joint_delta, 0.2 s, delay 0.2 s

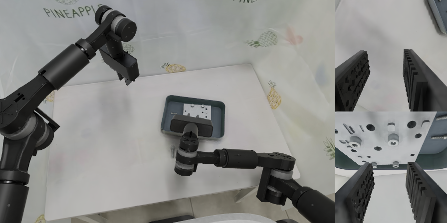R joints 134 -95 16 92 -5 -111 88, 518 -142 97, 66 -26 -70, 35 94 -1, 29. L joints -4 99 -5 -41 -90 93 0, 647 98 235, 4 -4 -100, -77 -64 0, 30. Camera 73 37 943, 50 -9 -86, -17 -99 0

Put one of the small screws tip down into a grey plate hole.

R508491505506503487497499 L483471499513491537539499
